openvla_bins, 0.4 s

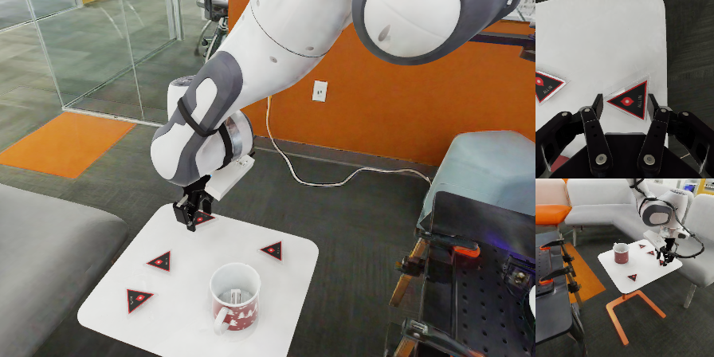R -161 97 831, -6 79 60, 45 -52 73, 61. Camera 632, 5 -79 -61

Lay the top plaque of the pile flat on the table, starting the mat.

127 135 134 127 129 128 61
